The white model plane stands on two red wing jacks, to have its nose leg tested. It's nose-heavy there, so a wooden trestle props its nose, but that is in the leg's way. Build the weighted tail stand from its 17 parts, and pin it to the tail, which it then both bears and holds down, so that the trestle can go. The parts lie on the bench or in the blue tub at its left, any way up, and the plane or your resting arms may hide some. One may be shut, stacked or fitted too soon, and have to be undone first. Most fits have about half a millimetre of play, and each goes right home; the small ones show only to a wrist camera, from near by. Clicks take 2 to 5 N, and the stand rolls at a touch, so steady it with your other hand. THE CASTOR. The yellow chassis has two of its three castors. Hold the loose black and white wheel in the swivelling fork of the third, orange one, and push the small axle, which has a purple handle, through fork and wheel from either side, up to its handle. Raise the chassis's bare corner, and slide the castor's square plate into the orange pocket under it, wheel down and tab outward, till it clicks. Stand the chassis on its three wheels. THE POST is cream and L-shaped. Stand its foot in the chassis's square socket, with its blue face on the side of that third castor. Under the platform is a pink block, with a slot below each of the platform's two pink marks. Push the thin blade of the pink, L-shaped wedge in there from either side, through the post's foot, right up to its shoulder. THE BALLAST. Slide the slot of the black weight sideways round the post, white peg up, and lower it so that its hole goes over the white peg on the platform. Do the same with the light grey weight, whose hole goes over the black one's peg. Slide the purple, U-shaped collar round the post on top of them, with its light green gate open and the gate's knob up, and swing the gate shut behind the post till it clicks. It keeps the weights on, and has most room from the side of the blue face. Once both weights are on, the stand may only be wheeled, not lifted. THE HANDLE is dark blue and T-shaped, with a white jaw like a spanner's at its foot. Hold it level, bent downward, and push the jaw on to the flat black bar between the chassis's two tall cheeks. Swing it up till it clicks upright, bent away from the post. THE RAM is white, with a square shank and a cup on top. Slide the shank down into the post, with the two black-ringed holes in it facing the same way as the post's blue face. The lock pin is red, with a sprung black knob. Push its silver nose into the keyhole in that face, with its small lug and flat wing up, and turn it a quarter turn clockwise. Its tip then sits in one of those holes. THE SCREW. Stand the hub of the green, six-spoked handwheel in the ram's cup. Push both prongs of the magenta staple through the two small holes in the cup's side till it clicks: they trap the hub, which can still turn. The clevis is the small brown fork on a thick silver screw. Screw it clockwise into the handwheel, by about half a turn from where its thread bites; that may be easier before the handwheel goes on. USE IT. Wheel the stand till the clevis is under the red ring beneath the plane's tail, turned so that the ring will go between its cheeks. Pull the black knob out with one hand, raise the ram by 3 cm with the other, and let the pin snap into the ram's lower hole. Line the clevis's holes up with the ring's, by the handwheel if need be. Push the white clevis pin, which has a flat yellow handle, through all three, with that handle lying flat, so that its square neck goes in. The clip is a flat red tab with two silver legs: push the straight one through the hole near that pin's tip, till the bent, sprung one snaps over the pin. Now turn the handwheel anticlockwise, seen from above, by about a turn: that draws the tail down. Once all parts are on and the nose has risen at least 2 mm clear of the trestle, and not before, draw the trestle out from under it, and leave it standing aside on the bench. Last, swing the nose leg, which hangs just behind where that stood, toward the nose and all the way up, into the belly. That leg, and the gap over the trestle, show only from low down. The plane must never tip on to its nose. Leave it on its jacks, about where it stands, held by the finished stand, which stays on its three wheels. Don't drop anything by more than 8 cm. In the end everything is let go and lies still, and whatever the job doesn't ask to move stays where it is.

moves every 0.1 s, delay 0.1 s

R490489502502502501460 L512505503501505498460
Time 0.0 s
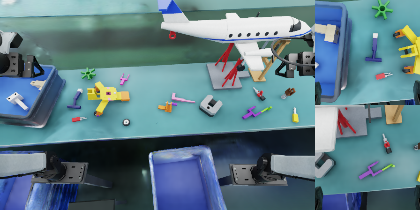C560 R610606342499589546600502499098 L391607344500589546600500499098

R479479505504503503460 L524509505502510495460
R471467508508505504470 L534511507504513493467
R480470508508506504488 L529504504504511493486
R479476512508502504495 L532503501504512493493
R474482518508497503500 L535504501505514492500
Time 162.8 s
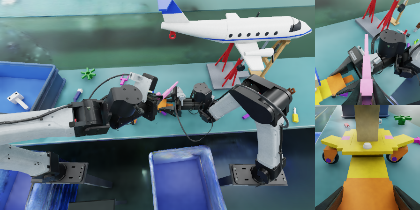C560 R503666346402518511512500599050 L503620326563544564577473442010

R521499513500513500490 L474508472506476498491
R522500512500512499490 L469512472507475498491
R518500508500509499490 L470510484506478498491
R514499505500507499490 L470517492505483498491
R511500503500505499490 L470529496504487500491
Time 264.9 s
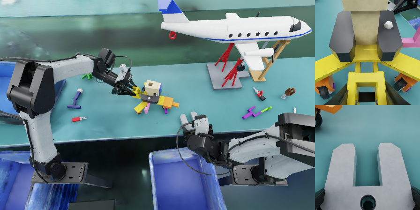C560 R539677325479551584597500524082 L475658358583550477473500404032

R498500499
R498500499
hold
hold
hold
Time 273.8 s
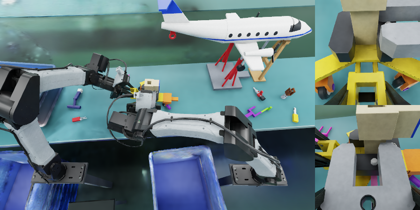C560 R487651338505552585600501494082 L474658357586550494493501400032

R513495530502503499490 L503500496
R513495531502504499490 L504500495
R514496530502504498490 L505500493
R516496531502504498490 L506500492499503499490
R516496533502505499490 L506500492500503499490
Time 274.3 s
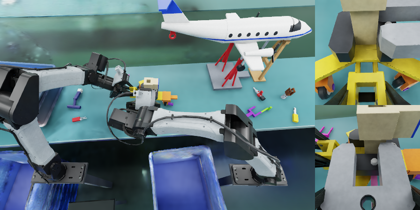C560 R486650340504552585600501495082 L473658358586551496495501400032

R517496533502505498490 L506500491500504499490
R517496532502505498490 L507500488499505499490
R517496530502505499490 L507500487499505499490
R517496530502505499490 L507500487499506499490
R517496529502506499490 L508500486499506498490
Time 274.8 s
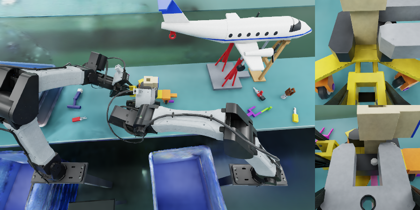C560 R486650342503553585600501496082 L472658360586551498497501400032

R518496528502506499490 L508500486499506498490
R517496528502506499490 L508501485499506498490
R517496528502506499490 L508501485499506498490
R517496528502506499490 L508501485499506498490
R517496528502506499490 L508501485499506498490
R517496528502506499490 L508501485499506498490
R517496527502506499490 L508501485499506498490
R517496528502506499490 L508501485499506498490
R517496528502506499490 L508501485499506498490
R517496527502506499490 L508501485499506498490
R500500500500500500490 L508501485498506498490
L508501485498506498490
R501500502 L508501485499506498490
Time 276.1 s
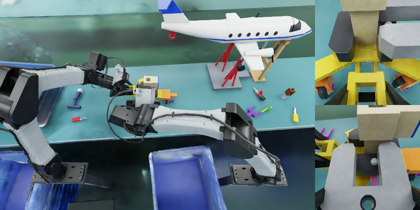C560 R486650342503553585600500496082 L472658360586551499497502400032

R500499504 L507501486498506498490
R500499505 L506501487498505498490
R500499505 L506500488498505498490
R500499506 L506501488498504498490
R500499507 L506501488498504498490
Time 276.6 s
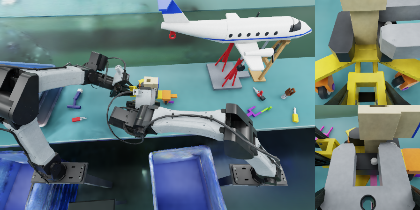C560 R486650341504553585600499496082 L473658359586551498496503400032

R500499507 L506501488498504498490
R500499507 L506501488498504498490
R502500500500502501490 L506501488498504498490
R503501494499503500490 L506501488498504498490
R502500496 L505501489498504498490
R499500498500504503490 L502500495498502499490
R498500500501504503490 L499499500
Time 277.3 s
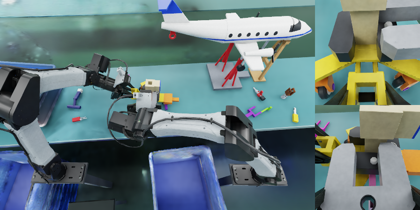C560 R488651337506554584600496496082 L474658356586551494493500400032

R498501501502504503490 L499499502
R498502501503503502490 L498499504
R497503500503503501490 L498499505
R497503499503503500490 L498499505
R499504497503502499490 L498499505
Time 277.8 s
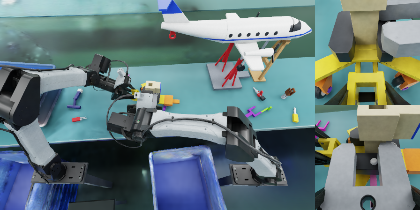C560 R488649335506556582600500493082 L475658354586550492490500400032

R501507497503502498490 L497499506
R502509498503501497490 L497500506
R500509498503501497490 L497499506
R499510498502500497490 L497499505
R499510498502500497490 L498499505
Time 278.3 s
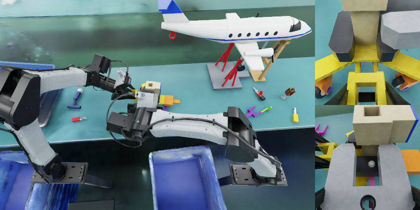C560 R489648335507555583600502490082 L475658354586550491490500400032

R499510498502500497490 L499499504
R499511498502500497490 L499499504
R499511499501500497490 L499499503
R500510499501499497490 L499499503
R500508500 L499499503
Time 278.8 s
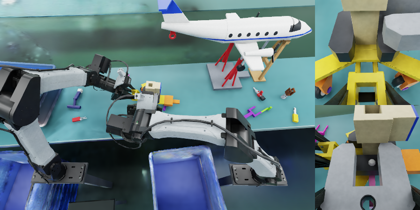C560 R488649335508554584600501490082 L475658354586550491490500400032

R501504500 L500500503
R502504500 L500499503
R502503500 L501500502
R501503499 L501500502
L501499502
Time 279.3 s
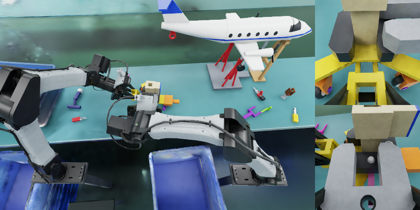C560 R489650335508553584600500490082 L475658354586550492491500400032

hold
hold
hold
hold
hold
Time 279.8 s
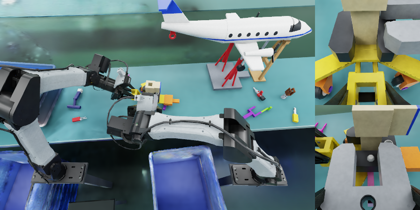C560 R489651335508553584600499491082 L475658355586551492491500400032

hold
hold
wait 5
R502501502500501500490
R504502504501502500490
R506503506
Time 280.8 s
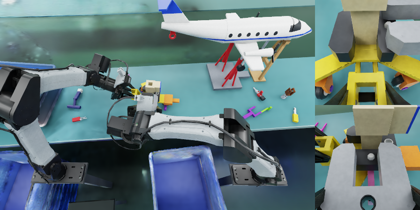C560 R489651335508553584600499491082 L475658355586551493492500400032

R507503506502502500490
R506501505
R505500503
R505500503
R505499503
